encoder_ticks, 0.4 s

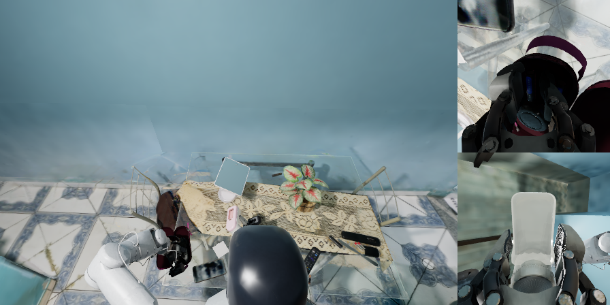R joints -74 -84 57 -79 54 -27 41, 449 40 267, 57 55 61, 0 74 -67, 58. L joints -17 -39 62 -84 118 2 37, 359 314 20, -5 -43 -90, -28 87 -40, 19. Camera -49 47 1281, 68 1 -74, -1 -100 -3
1204,1091,2700,1150,2665,1739,2516,58,1857,1609,2751,1092,3393,2068,2468,19

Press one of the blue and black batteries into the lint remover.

1204,1091,2700,1150,2665,1739,2516,17,1859,1608,2750,1096,3392,2073,2472,0
